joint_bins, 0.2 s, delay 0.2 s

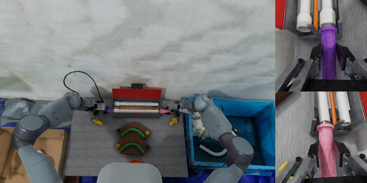R joints -1 47 -54 53 24 12 -52, 601 -211 215, 20 59 -78, 97 -2 24, 26. L joints -18 -53 95 -58 -49 -15 36, 601 152 213, 19 -58 -79, -97 0 -24, 26. Camera -16 -6 1555, 49 -2 -87, 0 -100 2

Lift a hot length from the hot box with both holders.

128 128 128 127 128 128 128 0 131 130 121 128 133 130 130 0
